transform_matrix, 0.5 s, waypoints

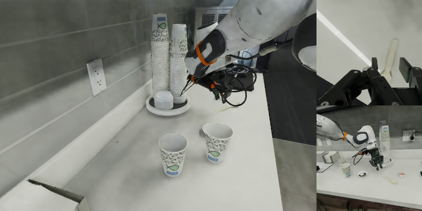R 633 -178 81, -8 -33 -94, 98 -20 -2, 36. Camera 222 535 475, 68 -56 -47, -65 -76 -4
matrix: 0.180 0.980 -0.084 0.633 0.922 -0.198 -0.332 -0.178 -0.342 -0.018 -0.940 0.081; gripper: 0.036

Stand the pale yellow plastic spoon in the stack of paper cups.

matrix: 0.250 0.964 -0.088 0.649 0.905 -0.265 -0.333 -0.211 -0.344 0.004 -0.939 0.043
